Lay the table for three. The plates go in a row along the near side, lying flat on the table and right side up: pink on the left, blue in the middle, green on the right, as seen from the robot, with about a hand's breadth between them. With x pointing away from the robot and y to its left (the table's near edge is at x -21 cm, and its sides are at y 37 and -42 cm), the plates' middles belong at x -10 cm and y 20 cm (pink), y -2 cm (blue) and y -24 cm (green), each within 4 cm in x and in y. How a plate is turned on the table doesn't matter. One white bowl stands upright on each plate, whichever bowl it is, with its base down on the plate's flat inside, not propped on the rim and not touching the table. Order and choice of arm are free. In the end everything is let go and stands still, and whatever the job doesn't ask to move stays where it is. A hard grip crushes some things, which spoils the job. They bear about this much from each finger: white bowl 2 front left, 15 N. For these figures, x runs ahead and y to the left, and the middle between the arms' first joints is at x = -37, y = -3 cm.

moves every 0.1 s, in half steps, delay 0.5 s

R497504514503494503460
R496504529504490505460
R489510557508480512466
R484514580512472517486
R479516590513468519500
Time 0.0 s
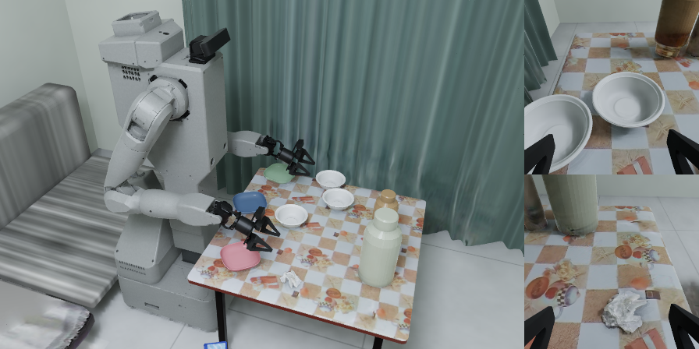C534 R514791570588536469468498405089e365781627 L556791688588536470467502406089e404782735

R477518591514468521500
R478518593514468521500
R478516593514468521500
R479516595514466521500
R480516592516466520500
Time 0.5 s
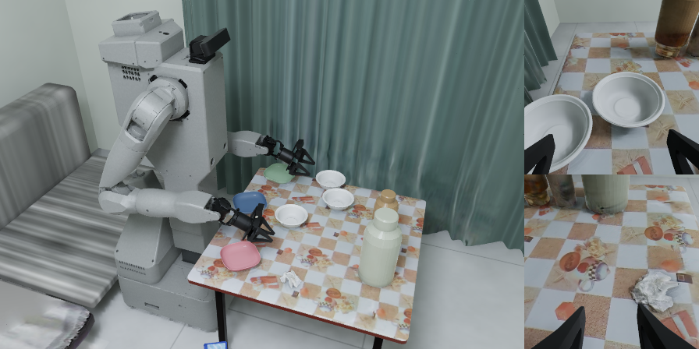C534 R511795583587547486483502401040e361780623 L556791688588536470467502406089e404782735

R483516589515466518500
R485516588513468519500
R484518591513468519500
R484518591514466521500e552488324
R484518580511468519500e572478285
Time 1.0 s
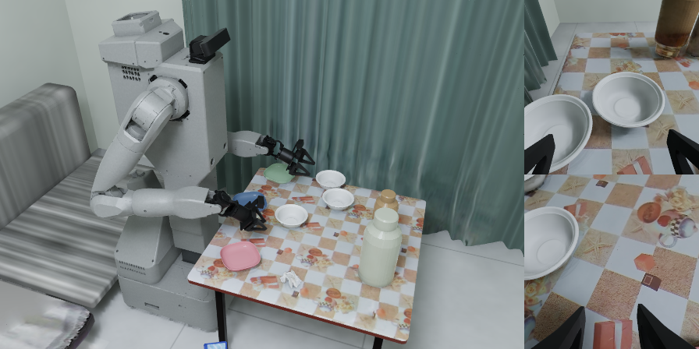C534 R504802609575564519511516402040e357778613 L556791688588536470467502406089e404782735

R478524582511464524500e597470274
R476528576509464524500e605468295
R474526571508466523500e601470330
R482522538504478516500e577474377
R491514512500486511500e552480420
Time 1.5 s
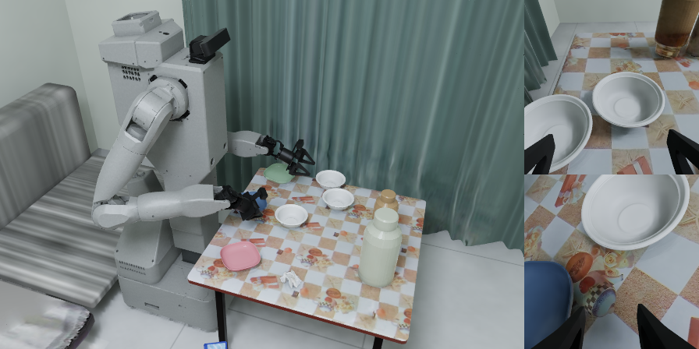C534 R499806633556569546532533411040e362778598 L556791688588536470467502406089e404782735

R503504490497494503500e526490461
R512496487
R504496501
R503496503
R505496502
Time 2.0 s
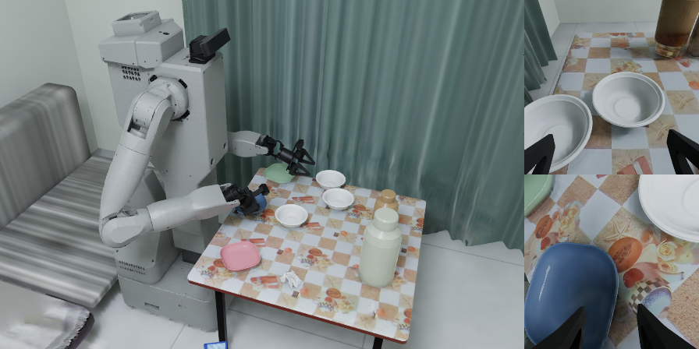C534 R494810647538571560543544421040e374775572 L556791688588536470467502406089e404782735

R503496503
R503498501
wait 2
R508510510 L509506514496502508460
R515518518500498500500 L518512527495504515460
R525536534500496500500e550508486 L538518559490508525472
R536546542499494498500e567510485 L552522573486512533493
R537544533 L562524590488512536500
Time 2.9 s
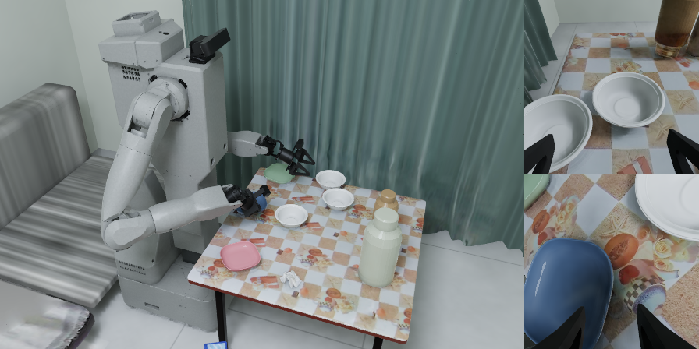C534 R495810645537572559544543421040e378774567 L556791688588536470467502406089e405782736

R536536517 L563526588486514537500
R524520515499502498481e533502492 L563526586484516538500e615492595
R511514517502500499481e531494480 L564528590486514539500e620478610
R508506504500500500469 L563530592485516541500e628442660
R513502483497502497479 L569532603483518547500e642404694
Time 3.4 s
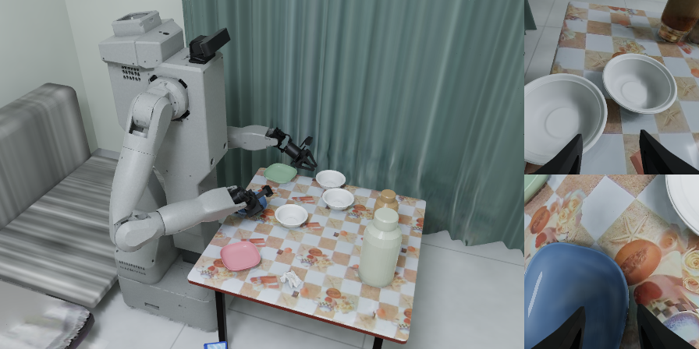C534 R498819654533572561546544423040e385776567 L562797700576551459462484409045e414784741

R504502488499502498493e518486468 L564528600486516543500e636386696
R501502491e523482462 L559526600486514543500e634380684
R502490489 L552518592489510536500e614386659
R508478487 L545508579492506526500e596394638
R498464501 L536504566497504520500e575404615
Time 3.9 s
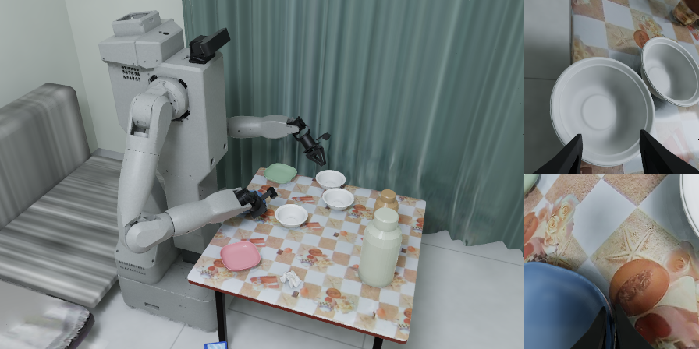C534 R502823658535571561547543423006e392777566 L573804716555563445460462417045e436781760

R493450509e523480464 L529500551498502513500e560416595
R493456509e531476455 L520498538501502508500e544428576
R502464495 L513496525e529442558
R509480488 L507496514
R499492498e512490485 L501500508
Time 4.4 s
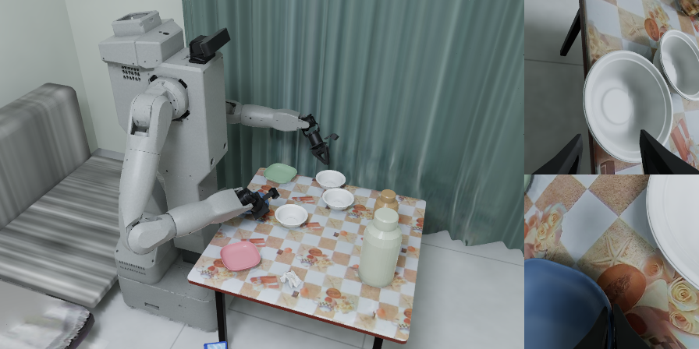C534 R504821655537572559546541421005e395775562 L578808724540566437462450423045e450770780

R493500505e508492487 L496508499
R492502503 L495508498
R498498501
hold
hold
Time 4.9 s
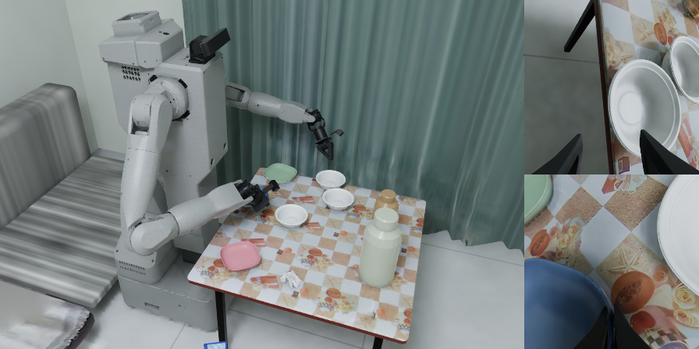C534 R504813655537572559546541421005e398773557 L583805730537568437462449423045e458758794

hold
hold
hold
hold
hold
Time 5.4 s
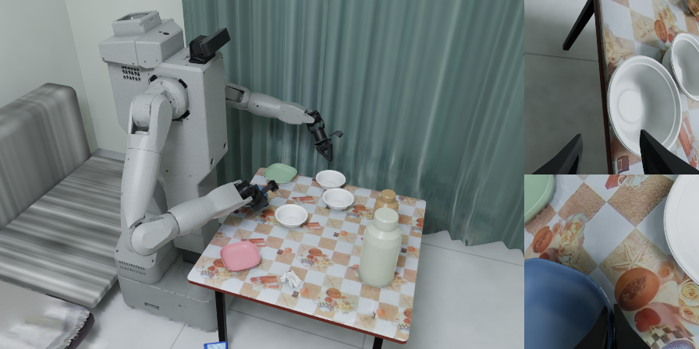C534 R503813656536572560546542422005e399772556 L582807730537568436463448423045e458758793

hold
R497504486500504500496 L506510492
R497506469500510500496 L512520481
R491514439499522503496 L523538464e537494497
R485518416499532503496e447460458 L537540449e550496491
R478524408499536503496e440452456 L534534458
R474528403497534503496 L542514476502498495500
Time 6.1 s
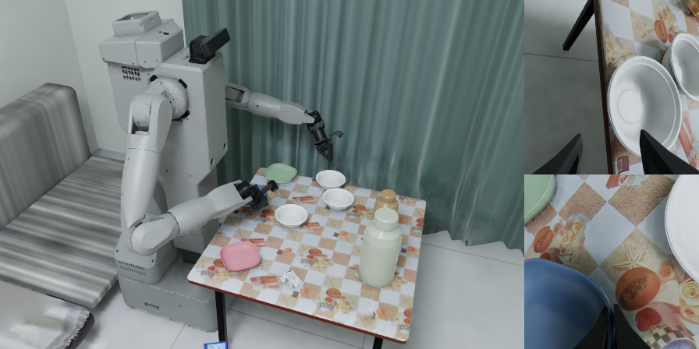C534 R503813656536571560546542422005e398771555 L582807730537568436463448423045e459758793

R482534426498526501496 L531506480500498494482e533494497
R481542460501516502496 L516506479497500499482e528484507
R485538488501506504496 L506506492498500501472
R494530496 L512496509502498499482
R498516501500500500516 L510490503501500497493e512486510
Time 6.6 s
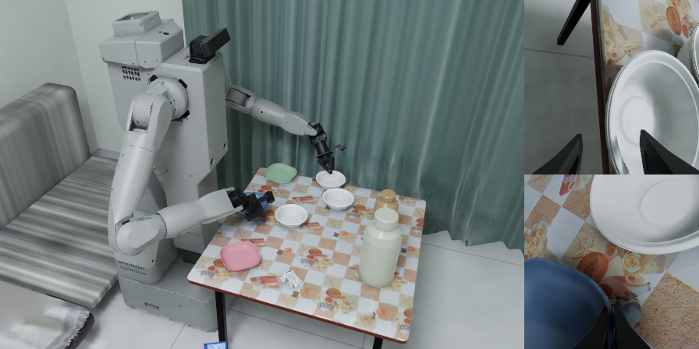C534 R502815638550571549526542413005e389765548 L585819720535569437464448423045e465760790

R503504501500500500516 L506492498e512486510
R503502501500500500513 L506492500
L506492500
L502496499
hold
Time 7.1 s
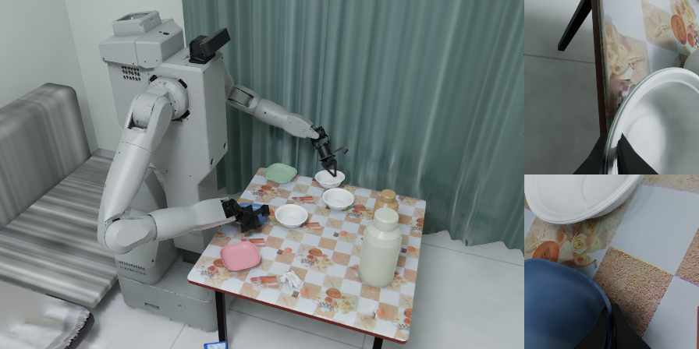C534 R499822630554572544516542411006e382761547 L588822718537568436464447423009e469759790

hold
L499490498
L499480498
L497464499
L501452502e511460532
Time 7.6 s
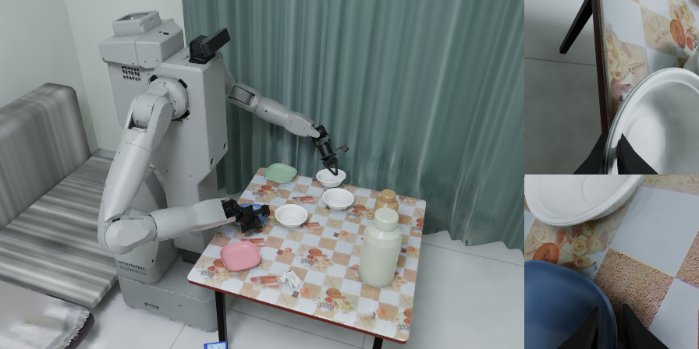C534 R500822630554572544516542411019e382761547 L589820718537568437463448423009e470757791

L497460503e515454535
L499468509
L503482509
hold
L492508496
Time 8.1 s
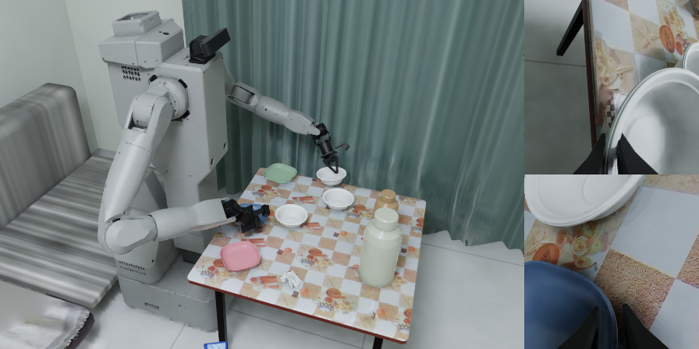C534 R500822630554572544516542411019e382762547 L589815717538567436463447423009e470756792

L494506500
L496504501
hold
hold
hold
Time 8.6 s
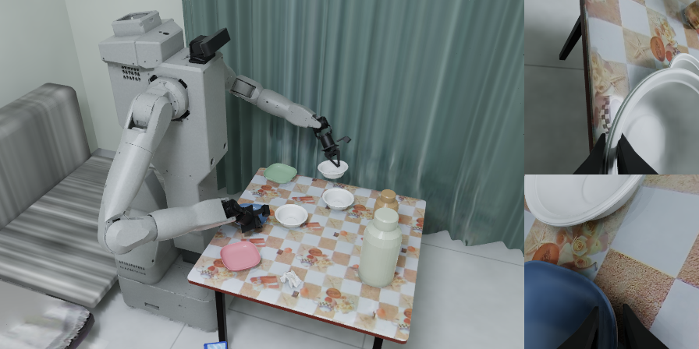C534 R500822630554572544516542411019e382762547 L590808718538568437462449422009e473750797

R493484492 L483500487
R488468483 L466498476
R474452458500502500522 L427500450498504501500e471488519
R463446437498504501522 L402502435499506503500e462484524
R453464415496508501512 L385500427501508502500
R462486435496506501500 L428502460
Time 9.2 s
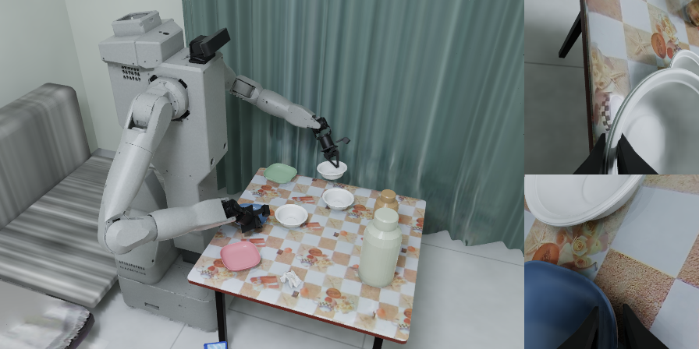C534 R500822630554572544516542411019e382760546 L589809718538568437463449422009e471750797

R459496434499508503500 L429498455
R468494452501506502500 L462498476
R460496436499508503500e467428467 L431488448496506501500e479496507
R469500443498508501500e474440475 L450500467e490492508
R463500432500510500500 L426496454500506500500
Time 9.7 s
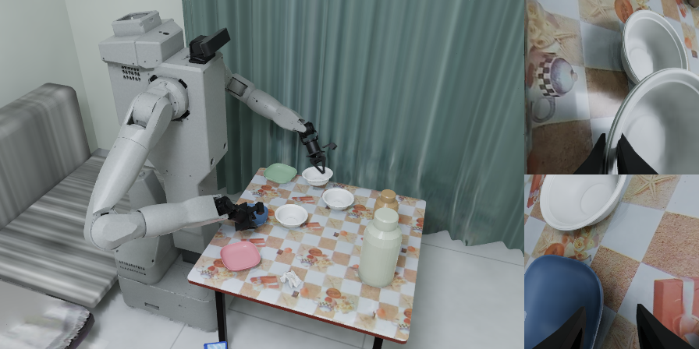C534 R494811618556571542513542410039e376748537 L569809704535568435461448424009e464749800

R460504448501506504500 L456498473
R459506434498508505500 L432492452
R475500441498508501500 L456498471
R469502432498508501500 L428492447496504501500
R469504443499508503500 L451500469
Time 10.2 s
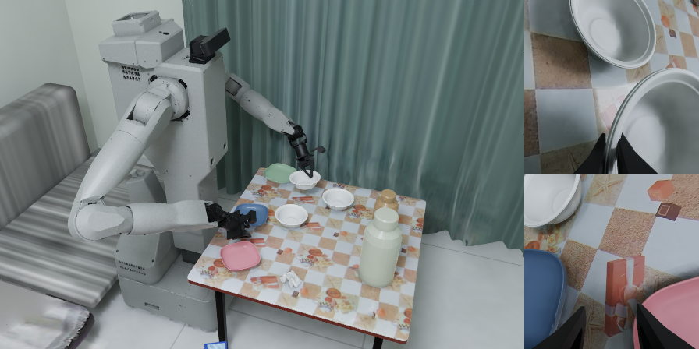C534 R488810604560571538507542410039e370733529 L556808695534568435460448425009e458749801

R463508432497508503500 L430494453498504501500
R473502442498508501500 L455496469
R467504431496508501500 L434492451498504501500e462524484
R472502440496508501500 L454498467e471520485
R466502429497508503500 L431494448
